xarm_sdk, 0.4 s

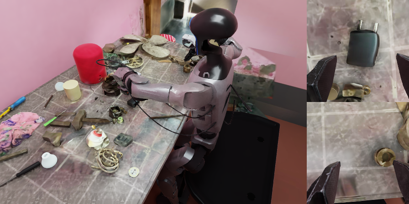R 189 -344 131, 50 0 -87, 0 -100 0, 60. L 343 6 60, -5 -34 -94, -100 10 2, 65. Camera -98 658 769, 32 -65 -69, -89 -45 0
right.set_servo_cartesian([188.9, -343.9, 131.4, -179.9, -30.0, 0.1])
right.set_gripper_position(623)
left.set_servo_cartesian([343.2, 6.4, 60.0, 179.0, -20.3, -95.2])
left.set_gripper_position(672)

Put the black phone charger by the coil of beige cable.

right.set_servo_cartesian([189.1, -343.7, 131.5, -179.9, -30.0, 0.1])
right.set_gripper_position(631)
left.set_servo_cartesian([345.6, 1.2, 39.0, 179.8, -20.6, -101.5])
left.set_gripper_position(658)
